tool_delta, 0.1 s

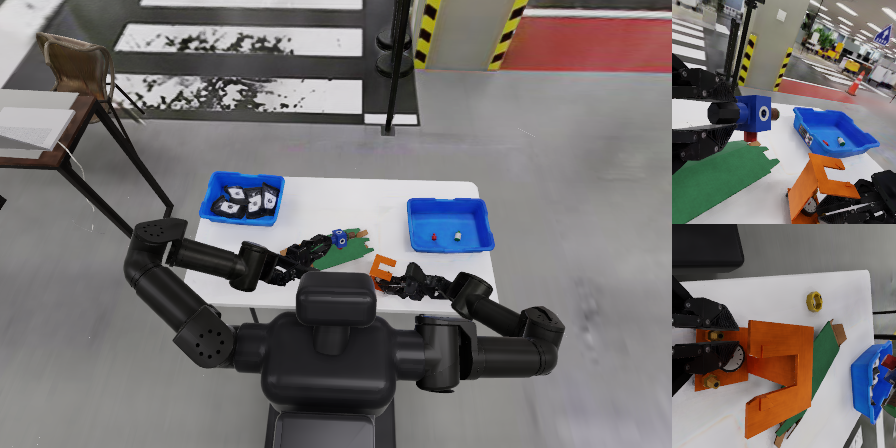R 163 1265 476, -74 61 29, 34 -2 94, 12. L -41 1098 566, 64 42 65, 4 82 -57, 25. Camera 1323, -1 86 50, 100 1 0

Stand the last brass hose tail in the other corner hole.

R494498504500500500488 L500500500500500500475
